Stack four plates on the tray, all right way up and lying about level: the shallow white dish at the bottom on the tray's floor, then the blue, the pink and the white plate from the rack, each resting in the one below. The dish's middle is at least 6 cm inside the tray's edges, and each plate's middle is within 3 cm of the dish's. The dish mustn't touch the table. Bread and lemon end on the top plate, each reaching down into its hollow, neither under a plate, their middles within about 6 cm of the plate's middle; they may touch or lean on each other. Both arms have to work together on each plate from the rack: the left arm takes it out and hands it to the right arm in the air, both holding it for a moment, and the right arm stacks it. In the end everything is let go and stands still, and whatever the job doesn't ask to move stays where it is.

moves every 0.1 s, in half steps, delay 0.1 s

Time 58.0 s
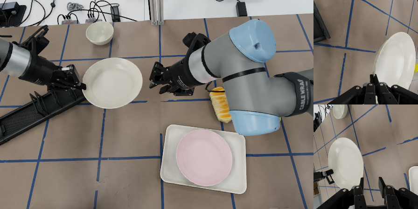C565 R494631325443580519576560476034 L437642332554583510581445518004

R484498507 L522506499504502492497
R492500502 L512504499
R496502502 L506502500
hold
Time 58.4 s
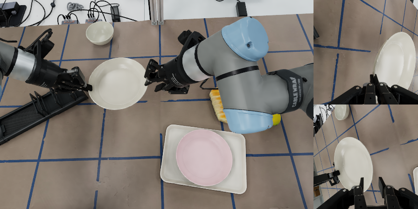C565 R492631326443580520576560475034 L441643332559580511579440516004

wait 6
R498504500
R498510502
R492528508500500498495
R487544513498500496495
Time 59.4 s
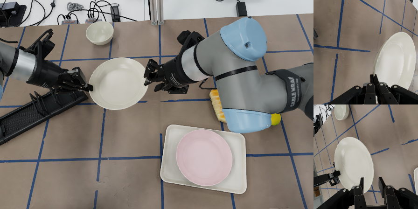C565 R491631326443580520576560474034 L441643332559580511578440516004

R477562515498500496493
R469572518
R467568516500500498488
R465562514500500498489
